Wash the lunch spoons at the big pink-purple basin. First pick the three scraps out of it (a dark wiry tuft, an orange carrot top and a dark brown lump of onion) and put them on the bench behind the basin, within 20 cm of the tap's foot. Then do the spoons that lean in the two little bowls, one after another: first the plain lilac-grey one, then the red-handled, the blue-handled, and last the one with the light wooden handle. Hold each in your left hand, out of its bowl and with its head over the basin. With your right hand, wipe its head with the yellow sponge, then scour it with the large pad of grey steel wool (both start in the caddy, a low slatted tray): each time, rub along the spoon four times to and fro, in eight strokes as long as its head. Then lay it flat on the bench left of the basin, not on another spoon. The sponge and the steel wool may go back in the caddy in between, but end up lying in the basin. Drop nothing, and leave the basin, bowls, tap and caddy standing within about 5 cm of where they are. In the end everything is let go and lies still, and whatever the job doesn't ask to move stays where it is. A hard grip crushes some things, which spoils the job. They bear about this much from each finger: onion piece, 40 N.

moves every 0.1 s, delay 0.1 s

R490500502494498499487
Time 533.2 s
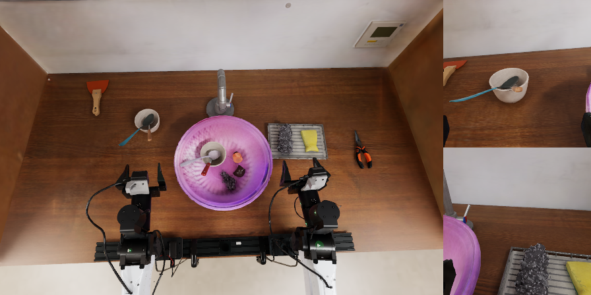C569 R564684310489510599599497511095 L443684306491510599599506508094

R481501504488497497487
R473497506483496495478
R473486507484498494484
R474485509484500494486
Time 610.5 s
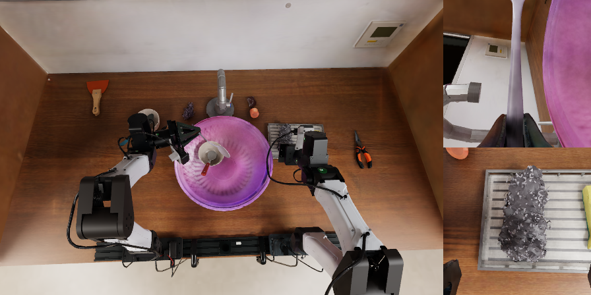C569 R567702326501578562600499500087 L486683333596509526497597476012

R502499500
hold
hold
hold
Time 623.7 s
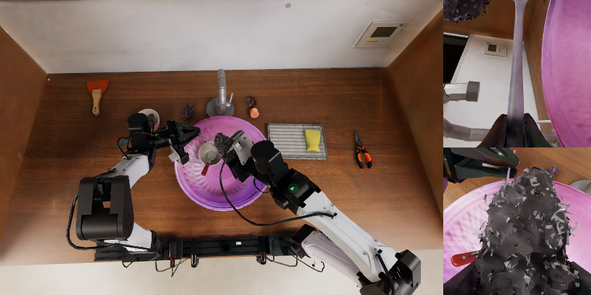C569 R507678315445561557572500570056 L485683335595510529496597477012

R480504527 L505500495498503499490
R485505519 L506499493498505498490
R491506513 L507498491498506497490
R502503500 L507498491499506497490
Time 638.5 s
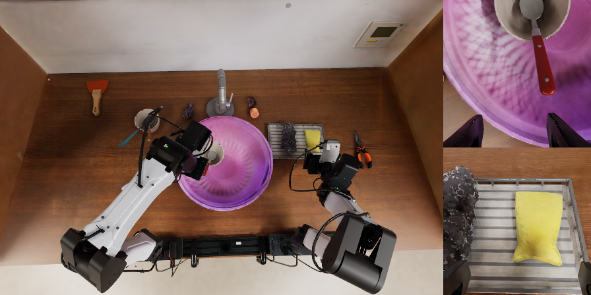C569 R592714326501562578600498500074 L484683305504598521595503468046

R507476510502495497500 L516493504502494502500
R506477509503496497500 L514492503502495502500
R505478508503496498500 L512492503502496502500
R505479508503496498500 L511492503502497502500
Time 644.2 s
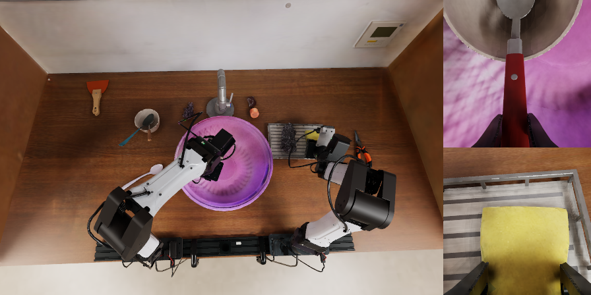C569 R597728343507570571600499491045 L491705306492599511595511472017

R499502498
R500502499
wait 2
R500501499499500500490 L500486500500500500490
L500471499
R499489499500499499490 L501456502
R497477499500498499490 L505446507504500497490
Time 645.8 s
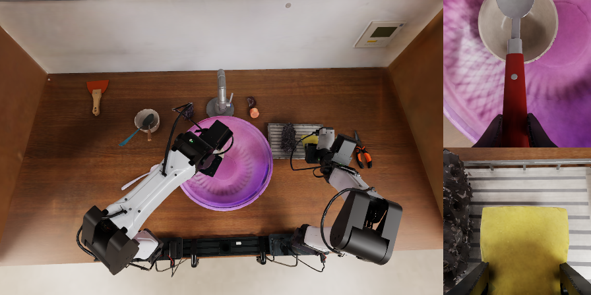C569 R589716333495577564600503504044 L490688309499596527590513457016

R495438526519489494490 L496488501508509501490
R491438521517488494490 L497489504511511500490
R486429516516485495490 L497489505515515499490
R490429520518487494490 L496488502512513500490
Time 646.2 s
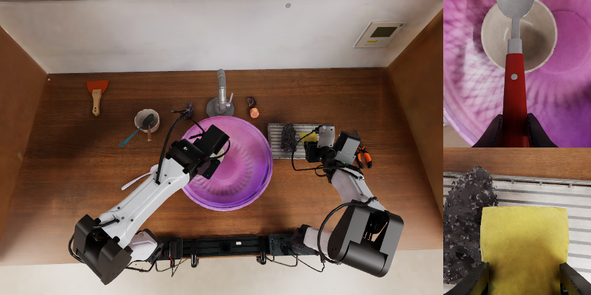C569 R586710332490576564599503512044 L490687310504593536584516449016

R494435523520489494490 L496488501508509501490
R490437518518488494490 L497490505510510501490
R485429514517485495490 L496491507514514500490
R488430517518487494490 L495490504512511500490
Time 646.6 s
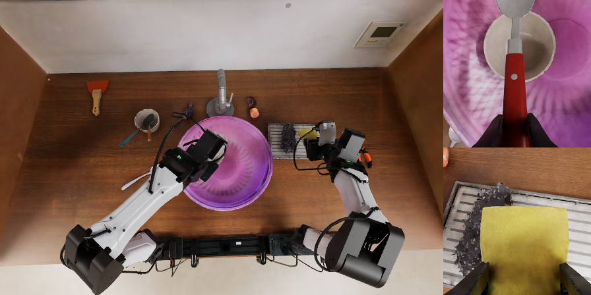C569 R583702333485574566598503520044 L490687311509589544578521441016

R492435519519489494490 L494489502508508501490
R488436514517487495490 L496490504510510500490
R483429510517485495490 L496490507514514499490
R486429513519486494490 L497490503511512499490
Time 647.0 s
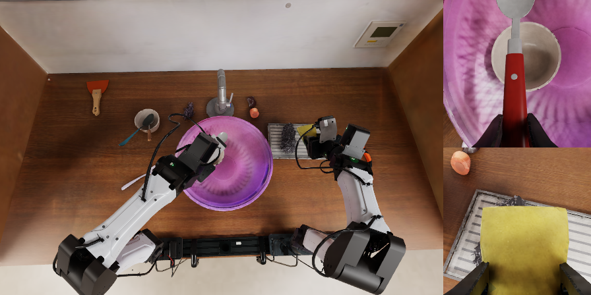C569 R580693333479571567596501529044 L488686313515584553572528436016

R490436514520489494490 L499490500507509500490
R484438510518487495490 L500492502509512499490
R476433506518484495490 L500491505514515498490
R479432508519485495490 L499491502511514498490
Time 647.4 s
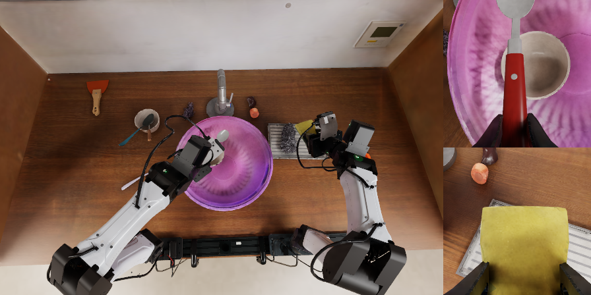C569 R576688333474570567593500536044 L488686315520578559566534433016

R475429507521484495490 L500491501512516499490
R470432503519483496490 L502491503513518499490
R473437503518485496490 L502492501511515499490
R470438502518484497490 L503491501512517499490
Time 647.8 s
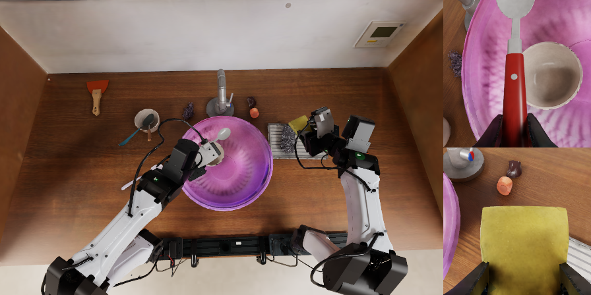C569 R569680333466567566588498548044 L486686316528571564557541429016

R464441499517483497490 L503491502514519499490
R469445499516485498490 L503491500511516499490
R467447498517485498490 L504491499512518499490
R462449496516484499490 L506490502514520498490
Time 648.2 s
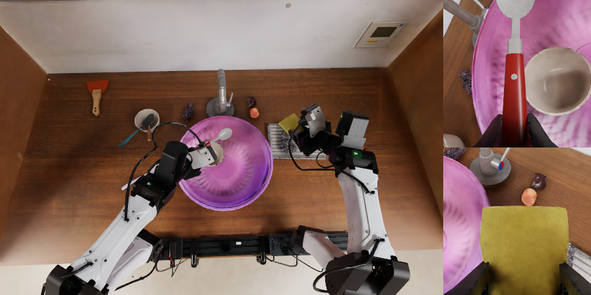C569 R560675331458566562581497558044 L485685318538563568548549427016

R467452497516486499490 L505491500511517498490
R466452497516487500490 L507492498512519499490
R463454495516486500490 L507490500514521498490
R468455497516488501490 L506490499512518498490
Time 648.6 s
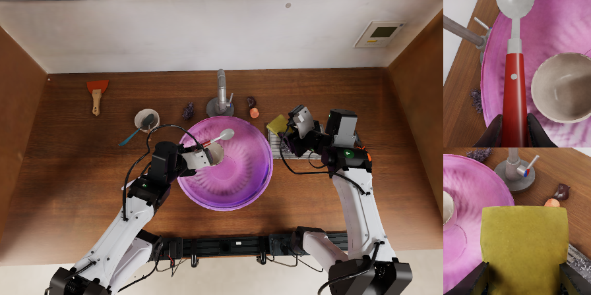C569 R549674329450566556573497569044 L484685321548554569538558428016

R468455497515489501490 L507491498512519499490
R463456495515488502490 L508491499514521498490
R469456497515490502490 L507494498511518498490
R469457498515491503490 L508497496511519499490
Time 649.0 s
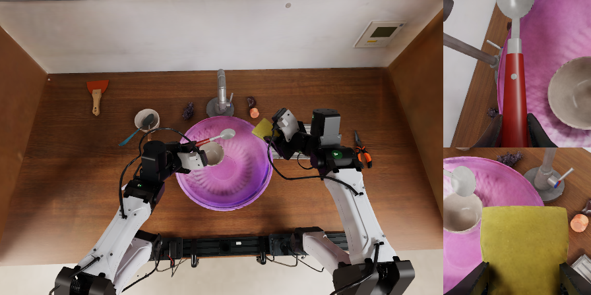C569 R538674325442565549563497578044 L483684322558545568529567431016

R465457499515490503490 L508495498513521498490
R470458500514491503490 L507495498511518498490
R469459500513491503490 L508496496511520499490
R465461501513491504490 L508494496513521498490
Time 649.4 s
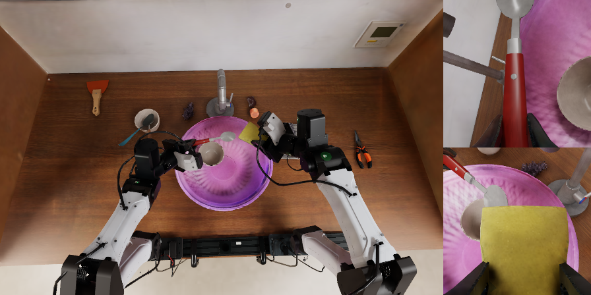C569 R528672322437564544555496584044 L483684324568537563520574436016

R470463502512492504490 L507494497512518498490
R469463501512492504490 L507495496512519498490
R464462501512491505490 L507494496513521498490
R468461502512492505490 L506494496511518498490
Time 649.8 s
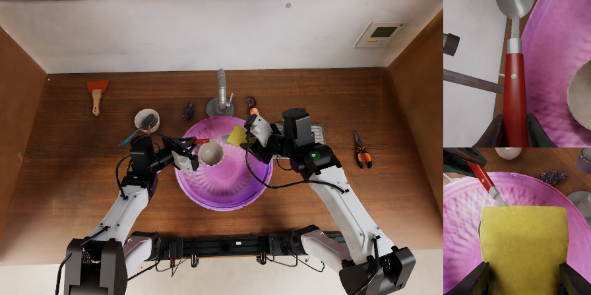C569 R518673320433564537545496589044 L483685326577529557511581443016

R467463502511491505490 L506490497514519498490
R463462501512490506490 L505485501517521497490
R468462501512492506490 L505485501514518498490
R471465501510492505490 L505482502516519497490
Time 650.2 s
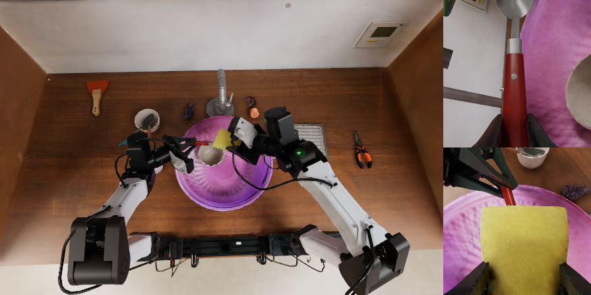C569 R507673317429564529535496594044 L482688326585524547504586449016

R471465502508492504490 L504479503520521497490
R475470503505491501490 L502482505520522497490
R482475503502492498490 L502482504521523497490
R488479506503493498490 L503482501516517497490
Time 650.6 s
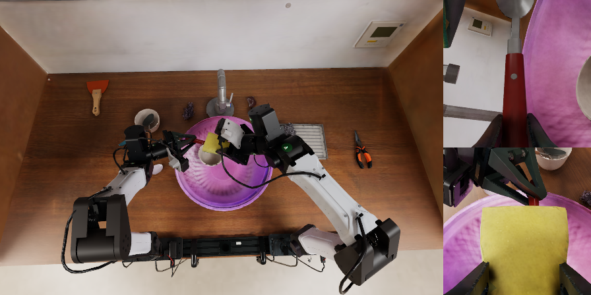C569 R502675315431570519529503596044 L482687328592516534498592461016

R490480508506493499490 L503483498512512498490
R492483508507494501490 L503485497508508498490
R492484508509495502490 L502485499506505498490
R492482508510495503490 L502486501505504498490
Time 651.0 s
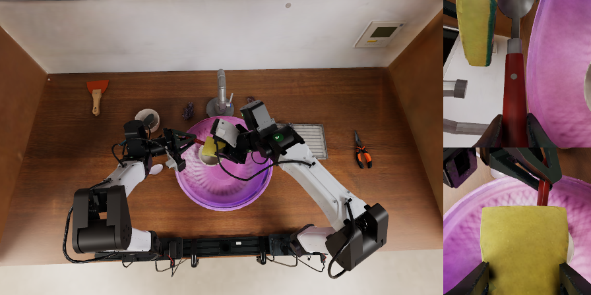C569 R501680315435575512526507596044 L482686328595513528496595469016

R492482507510496504490 L501487501504503498490
R493484507510497505490 L501489501503503498490
R493486507509497505490 L501491500502502499490
R495490504508497504490 L501494499
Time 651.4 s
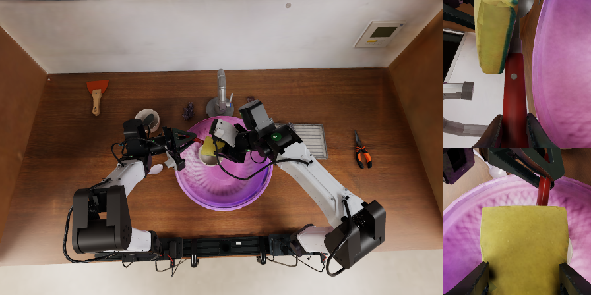C569 R501680316434574513525505597044 L482684328595512528496596471016

R496493503507497503490 L502494499
R496495502506497503490 L502494498
R497495502506497503490 L502494498498502498490
R497494501505497502490 L502494498498502498490
